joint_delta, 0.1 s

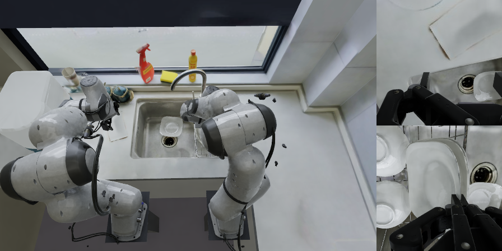R joints 33 12 -18 -145 27 154 -10, 443 -128 272, -2 14 -99, 0 99 14, 4. L joints -14 -14 25 -150 9 137 108, 410 333 390, 0 0 -100, 97 -25 0, 89. Camera -147 -45 1421, 46 -1 -89, -2 -100 1

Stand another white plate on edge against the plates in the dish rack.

R485522515502539527457496 L500500500500500500500499
